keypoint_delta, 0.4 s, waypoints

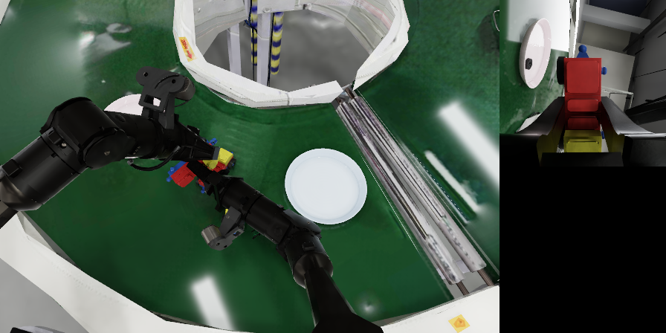R -110 600 281, -79 8 61, -19 -97 -12, 31. L -105 539 305, 30 84 46, -92 13 38, 27. Camera 748, -1 90 43, 100 1 0

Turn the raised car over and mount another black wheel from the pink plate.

R500500500494469496506530504 L503500503527495490477501511
